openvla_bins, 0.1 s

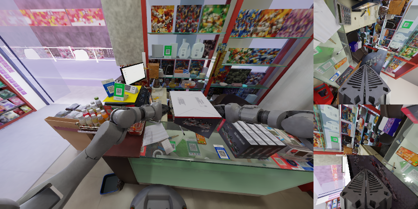R 360 31 597, -37 -9 93, 24 95 18, 0. L 82 28 601, 66 -7 75, 0 -100 -10, 0. Base. Camera 743, 1 -81 -58

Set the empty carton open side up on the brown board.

128 128 128 128 128 128 0 128 128 128 128 128 128 0 128 132 128
